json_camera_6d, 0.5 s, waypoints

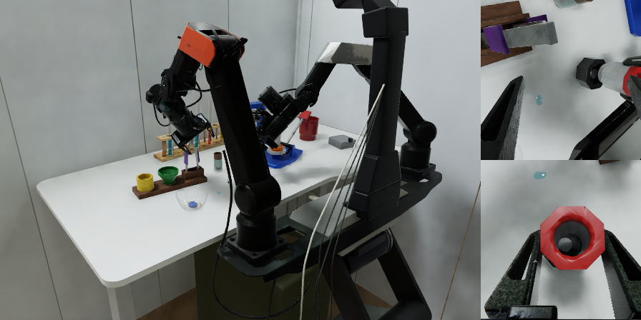R 23 -14 1095, -68 73 3, -35 -37 86, 42. L -116 -49 1055, 31 48 82, 79 -61 6, 77. Camera 501, 0 -92 -39
{"right": {"position": [0.023, -0.014, 1.095], "rotation": [-0.641, -0.579, -0.504, -0.347, -0.366, 0.863], "gripper": 0.042}, "left": {"position": [-0.116, -0.049, 1.055], "rotation": [-0.529, -0.628, 0.570, 0.790, -0.610, 0.060], "gripper": 0.077}}

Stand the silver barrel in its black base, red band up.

{"right": {"position": [0.021, -0.014, 1.095], "rotation": [-0.638, -0.581, -0.504, -0.346, -0.368, 0.863], "gripper": 0.030}, "left": {"position": [-0.208, -0.001, 1.051], "rotation": [-0.066, -0.842, 0.536, 0.998, -0.052, 0.041], "gripper": 0.078}}
